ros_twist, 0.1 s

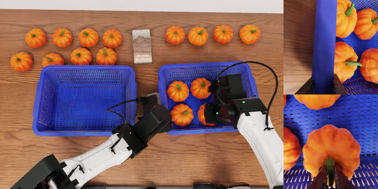R 276 -219 87, 23 2 -97, 2 -100 -2, 6. L 268 -49 92, 53 -45 -72, 6 -82 56, 17. Camera 46 35 896, 35 -1 -94, 1 -100 1

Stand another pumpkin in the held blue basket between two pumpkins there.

right_twist: {linear: {x: -0.001, y: 0.012, z: 0.000}, angular: {x: -0.01, y: 0.00, z: 0.06}}
right_gripper: {position: 0.000}
left_twist: {linear: {x: -0.005, y: 0.010, z: -0.019}, angular: {x: 0.08, y: 0.12, z: 0.03}}
left_gripper: {position: 0.000}
